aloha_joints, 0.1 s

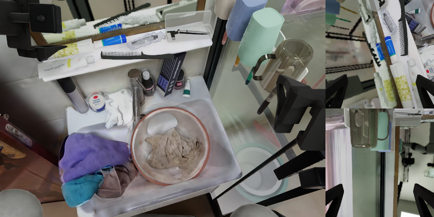R joints 12 70 108 -140 23 -67 -91, 277 -242 697, 93 2 -37, -3 100 -2, 90. L joints -6 83 43 -141 32 23 -62, 464 189 626, 62 -46 -63, -70 3 -71, 89. Camera 90 -44 954, 48 3 -88, 4 -100 -1
[-0.109, 1.451, 0.753, -2.467, 0.555, 0.396, -1.083, 0.99, 0.213, 1.216, 1.891, -2.437, 0.405, -1.166, -1.591, 1.00]

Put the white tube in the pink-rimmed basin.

[-0.217, 1.484, 0.560, -2.484, 0.586, 0.571, -1.026, 0.99, 0.213, 1.216, 1.891, -2.437, 0.405, -1.166, -1.591, 0.99]
